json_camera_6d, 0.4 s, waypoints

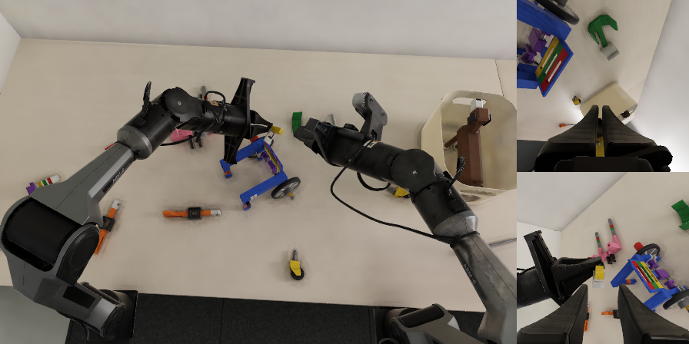R 89 -66 686, -62 -30 72, 61 38 69, 27. L 12 -93 752, 71 3 70, 23 -95 -20, 3. Camera 878, 0 -37 -93
{"right": {"position": [0.089, -0.066, 0.686], "rotation": [0.483, -0.874, 0.050, 0.615, 0.379, 0.692], "gripper": 0.027}, "left": {"position": [0.012, -0.093, 0.752], "rotation": [-0.665, -0.305, 0.681, 0.235, -0.952, -0.197], "gripper": 0.003}}

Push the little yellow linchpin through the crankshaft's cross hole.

{"right": {"position": [0.066, -0.076, 0.691], "rotation": [0.502, -0.859, 0.105, 0.564, 0.417, 0.712], "gripper": 0.026}, "left": {"position": [0.015, -0.099, 0.740], "rotation": [-0.657, -0.309, 0.688, 0.217, -0.951, -0.220], "gripper": 0.000}}
